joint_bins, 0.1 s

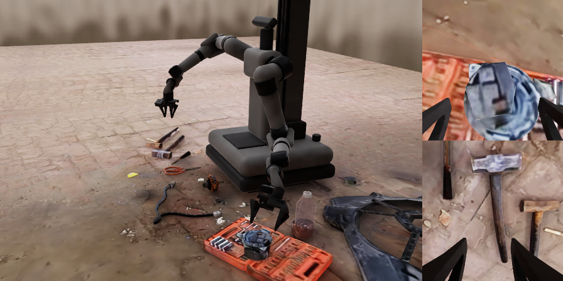R joints -27 90 -41 -110 26 43 -44, 342 -449 227, 3 3 -100, 70 -71 0, 43. L joints 18 9 61 -104 4 45 -26, 288 621 139, 60 47 -65, 64 -76 4, 85. Camera 868 1701 882, -32 -88 -34, -94 34 0

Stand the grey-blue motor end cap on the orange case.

128 128 128 128 128 128 128 126 131 127 132 114 128 140 125 243
